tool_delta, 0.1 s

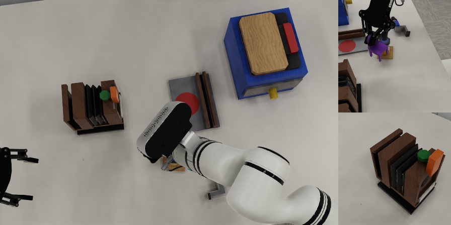R -38 813 170, -49 80 35, 60 2 80, 6. L -254 749 79, 61 79 -5, -7 0 -100, 60. Camera 921, 0 97 26, 100 0 0

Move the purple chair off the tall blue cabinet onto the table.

R499477509502501498494
